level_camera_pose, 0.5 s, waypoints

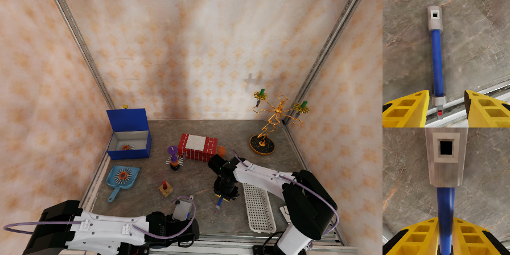R 135 772 295, -5 100 -5, 86 2 -51, 14. L -35 760 183, 29 86 42, 94 -16 -31, 40. Camera 823, -1 72 69, 100 1 0
R534693324495600495586502449014 L491690296529586542594484469040

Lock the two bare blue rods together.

R538692336494600496567501426000
